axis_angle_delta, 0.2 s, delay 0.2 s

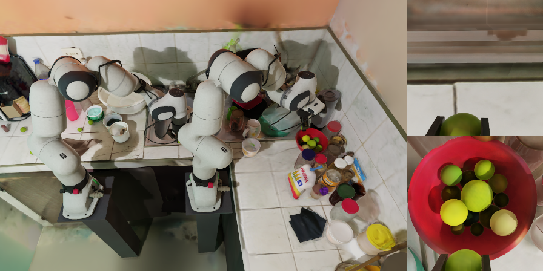R 219 -844 193, -4 -26 -96, -99 17 0, 31. L 252 -186 81, -2 0 -100, -2 -100 0, 33. Camera -599 -267 1189, 62 -3 -78, -5 -100 0

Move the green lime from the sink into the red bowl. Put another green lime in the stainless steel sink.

right position: 0.3 -0.3 -1.3; rotation: 0.71 0.70 0.07 0.7; gripper: 0.0
left position: 0.5 -1.5 -0.8; rotation: -0.08 -0.45 0.89 1.2; gripper: 0.0
